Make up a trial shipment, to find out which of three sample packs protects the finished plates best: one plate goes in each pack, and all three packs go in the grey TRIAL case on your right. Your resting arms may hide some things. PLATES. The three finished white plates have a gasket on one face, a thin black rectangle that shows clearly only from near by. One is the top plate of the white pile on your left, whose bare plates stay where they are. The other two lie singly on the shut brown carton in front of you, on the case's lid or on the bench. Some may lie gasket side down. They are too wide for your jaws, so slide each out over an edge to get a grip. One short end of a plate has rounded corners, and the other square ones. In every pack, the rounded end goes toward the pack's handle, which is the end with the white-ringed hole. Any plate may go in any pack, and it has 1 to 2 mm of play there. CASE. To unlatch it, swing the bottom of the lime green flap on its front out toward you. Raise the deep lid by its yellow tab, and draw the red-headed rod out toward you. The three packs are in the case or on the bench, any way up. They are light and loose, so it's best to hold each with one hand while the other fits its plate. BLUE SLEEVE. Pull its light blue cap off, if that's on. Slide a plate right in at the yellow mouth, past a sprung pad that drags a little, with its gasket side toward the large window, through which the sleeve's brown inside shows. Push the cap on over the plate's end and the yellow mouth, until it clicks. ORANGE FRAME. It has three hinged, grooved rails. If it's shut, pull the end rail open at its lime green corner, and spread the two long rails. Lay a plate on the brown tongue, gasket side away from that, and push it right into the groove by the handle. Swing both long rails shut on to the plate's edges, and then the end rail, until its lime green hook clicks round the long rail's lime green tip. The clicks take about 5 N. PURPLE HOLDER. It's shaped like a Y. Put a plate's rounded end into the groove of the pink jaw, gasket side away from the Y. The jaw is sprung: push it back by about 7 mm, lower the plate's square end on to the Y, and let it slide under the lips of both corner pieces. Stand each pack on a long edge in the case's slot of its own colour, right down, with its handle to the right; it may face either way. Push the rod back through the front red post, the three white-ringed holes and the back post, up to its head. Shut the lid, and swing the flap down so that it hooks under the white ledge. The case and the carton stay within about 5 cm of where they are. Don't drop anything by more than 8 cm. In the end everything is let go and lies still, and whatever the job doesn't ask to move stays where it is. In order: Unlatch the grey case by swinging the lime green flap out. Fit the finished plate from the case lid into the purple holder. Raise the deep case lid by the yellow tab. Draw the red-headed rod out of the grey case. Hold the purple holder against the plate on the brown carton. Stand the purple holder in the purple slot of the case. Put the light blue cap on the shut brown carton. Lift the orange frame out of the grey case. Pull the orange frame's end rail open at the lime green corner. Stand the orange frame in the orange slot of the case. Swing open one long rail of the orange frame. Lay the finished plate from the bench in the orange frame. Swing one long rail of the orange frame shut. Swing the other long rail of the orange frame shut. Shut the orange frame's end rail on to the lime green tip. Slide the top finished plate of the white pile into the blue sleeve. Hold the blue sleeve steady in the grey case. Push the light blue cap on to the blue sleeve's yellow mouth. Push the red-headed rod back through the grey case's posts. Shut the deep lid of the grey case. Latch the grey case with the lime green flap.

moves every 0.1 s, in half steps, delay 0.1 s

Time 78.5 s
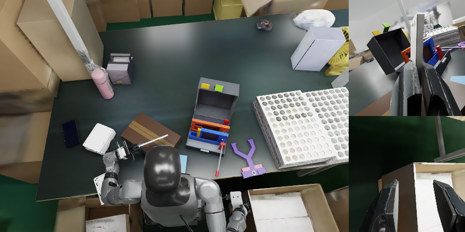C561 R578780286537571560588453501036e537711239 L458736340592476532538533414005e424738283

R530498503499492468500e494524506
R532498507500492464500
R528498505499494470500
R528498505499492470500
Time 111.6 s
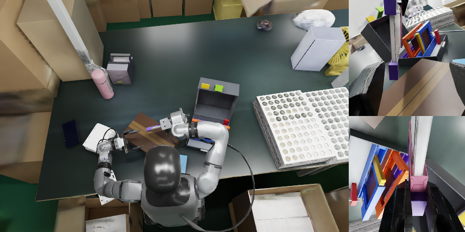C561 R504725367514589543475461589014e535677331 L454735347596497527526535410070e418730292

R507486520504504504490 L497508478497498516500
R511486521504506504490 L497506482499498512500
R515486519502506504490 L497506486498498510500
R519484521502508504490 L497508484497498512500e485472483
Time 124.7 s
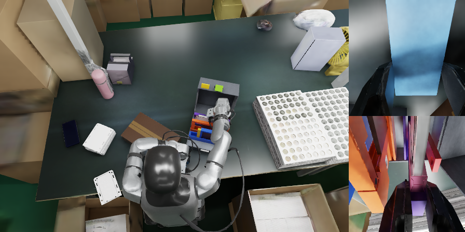C561 R563752377530595496524496597014e541697333 L503777330501600498401501512048e459715329

R502512500 L498504494
R502508500 L498504494
R502506500 L498504494
R500504500 L498504494
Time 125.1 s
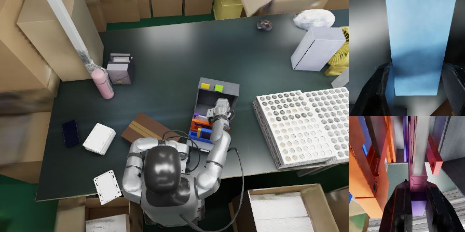C561 R564754377530595496524496597014e541698333 L503777330501600498401501512048e459715329

L498504494
R502504500 L498504494
L498504494
L498504494
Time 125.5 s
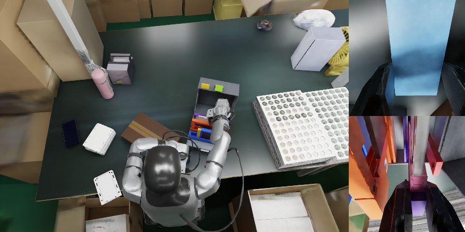C561 R564754377530595496525496597014e541698333 L503777330501600498401501512048e459715329

L498504494
L498504494
R500502500500500500515 L498492494
R500502500498500500515 L498480494
R500502496498500500512 L498470496
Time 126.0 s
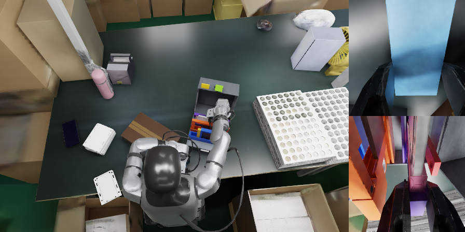C561 R564754377530595497524495597021e541698333 L503777329501600497401502512048e459714329

R502498494 L502470504
R494474496 L506454506
R486450503 L510438506500500498490
R482436499 L507408514500500494490
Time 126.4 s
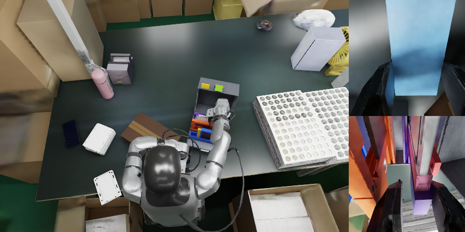C561 R563752377529596497524495597028e541697333 L504771329501600496401502513048e458711330

R482440495 L503392518500500492490
R492458496498502500506 L493412518500500492490
R500476498500500502506 L491442512498502494490
R504484500502500504500 L485464511498502494490e482460499
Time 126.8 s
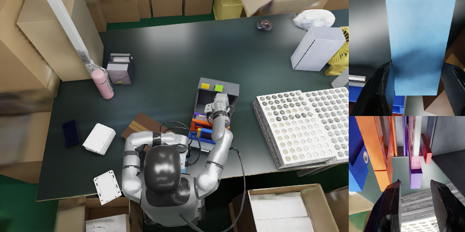C561 R560743377529596497525496597031e541690332 L503756332505600497401505512048e455703331

R502482504504500504500 L485466515e482456499
R498484504504498504500 L483470515500502496490
R498484504506500506500 L483474511
R498484504506500506500 L483470515500502496490
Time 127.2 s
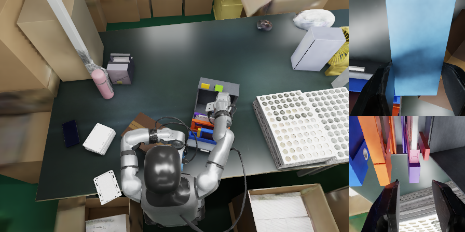C561 R561740378527596499525494597033e542688332 L500752334506600497401507514048e452698331

R494486502506498508500 L479474517
R492486500506498510500 L475478519e476474493
R490488496505498512500 L473484519e476474493
R488490495503500512500 L471488517502498498490
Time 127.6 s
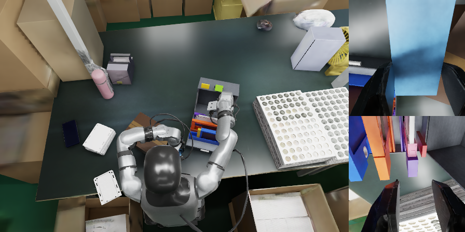C561 R561738377523597502526492596033e545686330 L496748337508600497402508516048e448696330

R488490495503500512500 L469490517
R488490497505500512500 L471488517
R488488495505498512500 L471488517502502498490
R488492497504498510500 L481490515
